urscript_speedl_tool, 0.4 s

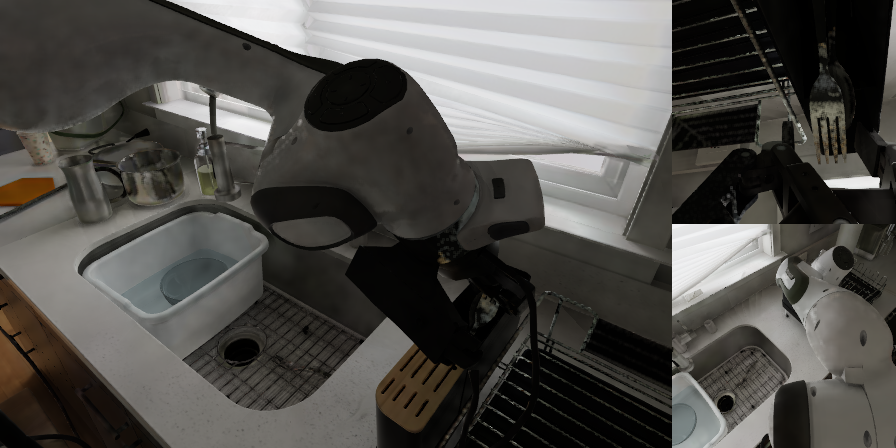R 186 342 390, 53 79 31, -51 0 86, 45. Camera 563, -1 52 85, 100 2 0

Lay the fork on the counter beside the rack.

speedl(in_tool([0.000, 0.001, 0.000, -0.01, 0.01, -0.01]), a=5)
rq_move(250)
